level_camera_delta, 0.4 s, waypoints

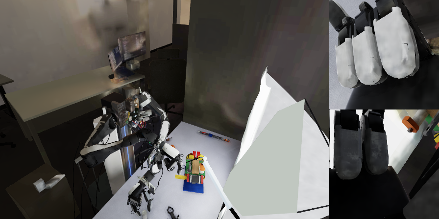R 25 815 700, 16 99 3, -90 14 41, 89, tips 28 132 76, 31 16 84, 22 77 10, 38 76 -3, 52 74 -17. L -113 1038 602, 30 76 -58, -89 0 -46, 42, tips 32 -102 76, 33 -34 78, 21 -71 12, 35 -70 -1, 51 -70 -13. Camera 1092, 0 53 85, 100 0 0

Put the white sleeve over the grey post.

R500500500500500500505t500500500i500500500m500500500 L500519498500500500506t500500500i500499500r500500500
